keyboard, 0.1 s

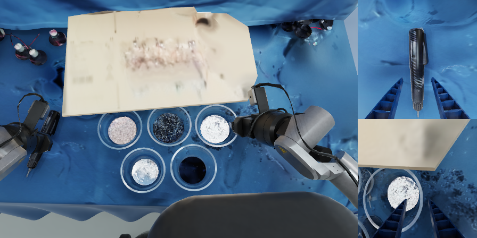R 183 819 239, -31 88 37, 95 24 21, 39. L -432 830 195, -16 93 32, 93 26 -27, 53. Camera 899, 0 96 30, 100 0 0

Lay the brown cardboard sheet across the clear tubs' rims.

R> d1 r2 s1
